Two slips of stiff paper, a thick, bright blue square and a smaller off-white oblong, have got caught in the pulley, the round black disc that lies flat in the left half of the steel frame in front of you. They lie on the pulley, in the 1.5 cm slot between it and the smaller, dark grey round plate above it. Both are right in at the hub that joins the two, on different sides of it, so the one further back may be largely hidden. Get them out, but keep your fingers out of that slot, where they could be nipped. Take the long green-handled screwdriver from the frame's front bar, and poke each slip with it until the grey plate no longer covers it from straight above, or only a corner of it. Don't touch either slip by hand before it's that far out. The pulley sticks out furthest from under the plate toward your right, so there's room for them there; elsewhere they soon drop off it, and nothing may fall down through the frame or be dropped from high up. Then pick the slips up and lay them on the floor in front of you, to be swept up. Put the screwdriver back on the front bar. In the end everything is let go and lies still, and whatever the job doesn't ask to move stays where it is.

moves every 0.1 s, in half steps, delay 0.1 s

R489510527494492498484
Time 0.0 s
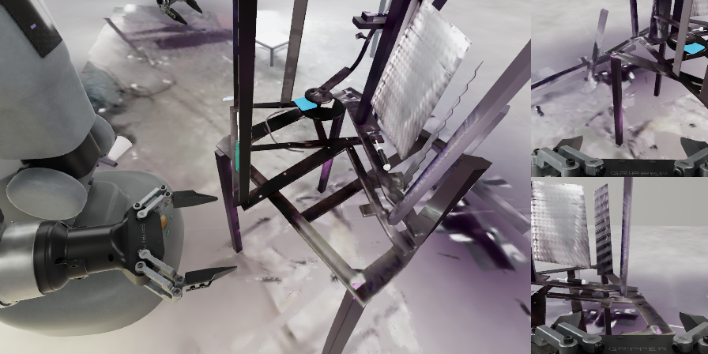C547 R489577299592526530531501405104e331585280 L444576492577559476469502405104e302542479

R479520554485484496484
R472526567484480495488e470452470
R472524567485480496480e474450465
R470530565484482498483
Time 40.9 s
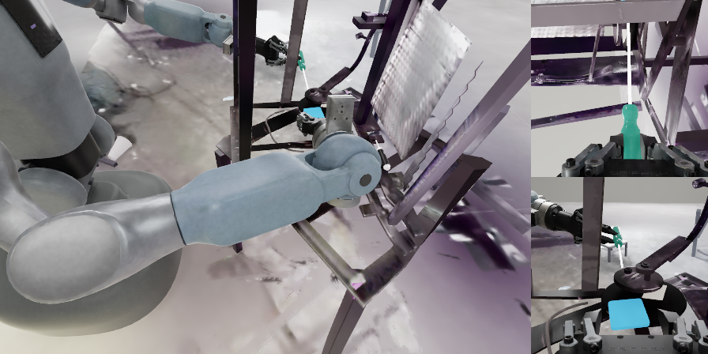C547 R531598398504533594600496497061e443571291 L527599467588514454490599512018e375567505

R501506508 L527496508500504500490
R500506510 L531496509500504500490
R498504509 L530498508500504503490
R500504507 L527496508
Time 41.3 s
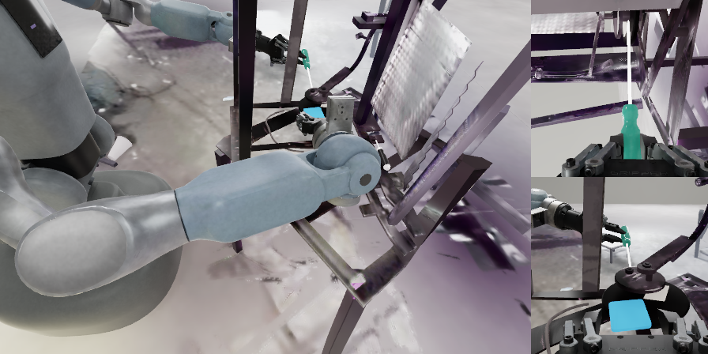C547 R531599400503532595600496498061e444571292 L532599468586515451490599512018e379569503

R498506509 L524494505500504500490
R498506509 L520500503
R500508507 L522498507e527490501
R501506506 L520498503499502502490e526486502
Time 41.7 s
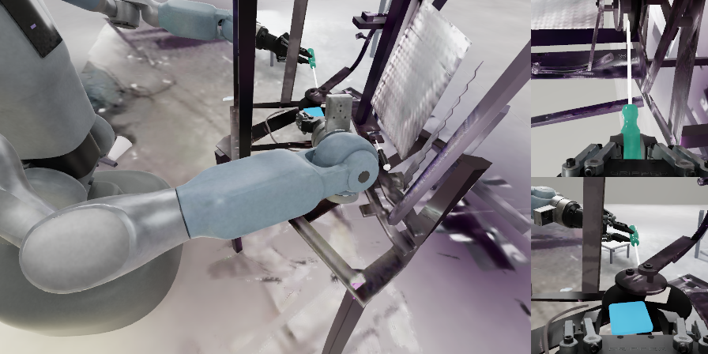C547 R531599402503532595600496498061e444571293 L537599468585515450490599513018e385570502

R501506506 L518498506
R501506506 L516496505500502500490
R499506504 L514500501
R500504503 L513498503
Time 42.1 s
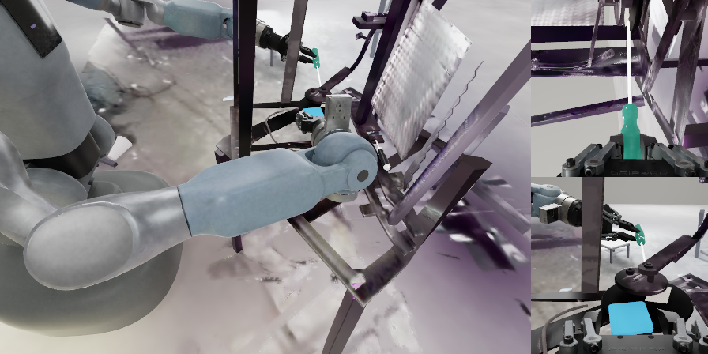C547 R531600403503532595600496498061e444572294 L540599469584516448489599513018e389568502

R500504503 L509498502500502500490e515482507
R500504503 L508500499e514478508
R500504503 L509500502
R501504506 L510498500
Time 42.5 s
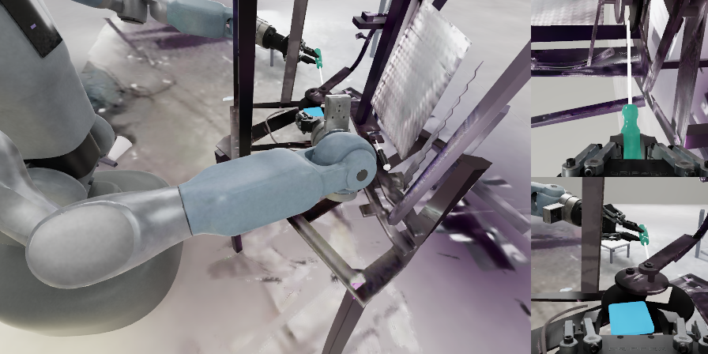C547 R531600403503532595600496498061e444572295 L542599468583516447489599513018e392567502

R501506506 L510498497
R501506506 L510498497499502502490
R500506503 L510498497e515486504
R499504504 L511496499e514484505
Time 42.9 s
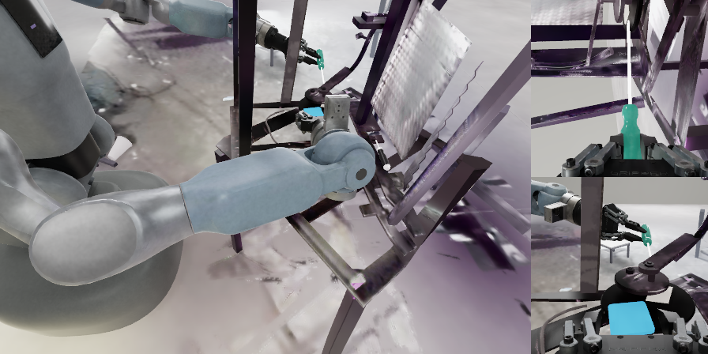C547 R531601404503532595600496498061e444572295 L543599467583517446489599513018e394567501

R501504506 L508500499
R500504507 L510498500
R499506504 L511496499
R502504501 L506498499
